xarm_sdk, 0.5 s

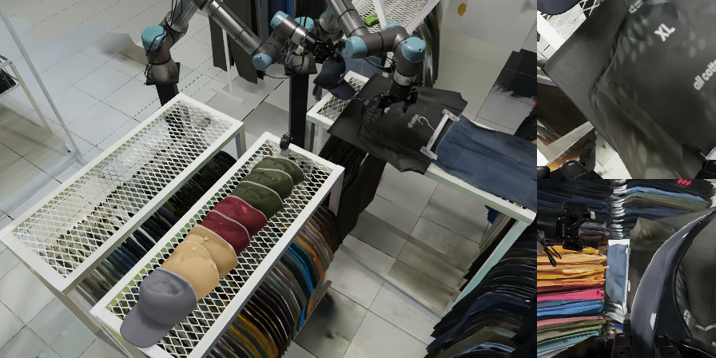R 317 462 233, 49 77 -40, -21 -33 -92, 17. L 623 628 199, -9 -1 -100, -8 100 0, 87. Camera 1815 83 1309, -63 3 -77, 8 100 -3
right.set_servo_cartesian([317.3, 462.4, 232.6, -113.4, 0.1, -32.5])
right.set_gripper_position(169)
left.set_servo_cartesian([623.0, 628.0, 198.7, -180.0, -5.0, -175.7])
left.set_gripper_position(847)

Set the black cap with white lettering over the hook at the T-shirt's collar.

right.set_servo_cartesian([284.1, 574.3, 156.7, -113.2, 0.1, -27.6])
right.set_gripper_position(0)
left.set_servo_cartesian([622.9, 628.1, 198.7, -179.9, -5.1, -175.7])
left.set_gripper_position(849)
